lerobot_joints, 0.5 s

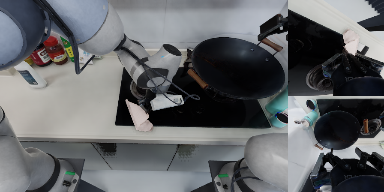R joints -1 -62 -7 -159 -4 126 -6, 356 -406 388, 49 1 -87, -1 100 0, 88. L joints -46 18 -6 -130 8 134 -82, 294 -6 35, -9 22 -97, -39 89 24, 9. Camera -104 -1 692, 59 2 -80, 2 -100 -1
{"right_j1.pos": -0.9, "right_j2.pos": -61.9, "right_j3.pos": -7.4, "right_j4.pos": -158.5, "right_j5.pos": -3.6, "right_j6.pos": 126.2, "right_j7.pos": -5.6, "right_grip.pos": 100, "left_j1.pos": -46.1, "left_j2.pos": 17.7, "left_j3.pos": -6.1, "left_j4.pos": -130.5, "left_j5.pos": 8.1, "left_j6.pos": 134.3, "left_j7.pos": -82.1, "left_grip.pos": 10}

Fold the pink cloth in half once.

{"right_j1.pos": -0.9, "right_j2.pos": -61.9, "right_j3.pos": -7.4, "right_j4.pos": -158.5, "right_j5.pos": -3.6, "right_j6.pos": 126.2, "right_j7.pos": -5.6, "right_grip.pos": 100, "left_j1.pos": -43.4, "left_j2.pos": 0.1, "left_j3.pos": -6.6, "left_j4.pos": -139.9, "left_j5.pos": 2.5, "left_j6.pos": 135.8, "left_j7.pos": -75.2, "left_grip.pos": 96}
